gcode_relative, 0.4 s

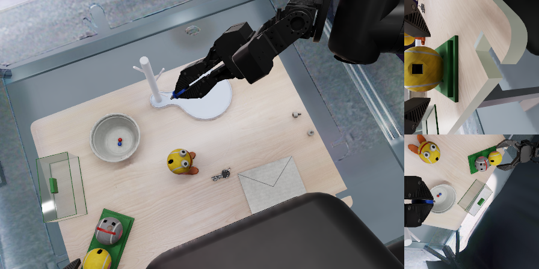R 382 -49 334, 7 74 -67, 85 31 43, 5. L 129 312 41, 65 -55 -53, 64 76 0, 92. Camera 146 8 904, 23 -10 -97, -38 -92 0

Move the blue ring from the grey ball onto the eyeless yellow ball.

T1 G91 G1 X0.0 Y0.0 Z0.0 A0.0 B0.0 C0.0 S0.0
T2 G91 G1 X6.8 Y-5.4 Z-4.9 A0.0 B0.0 C0.0 S89.1
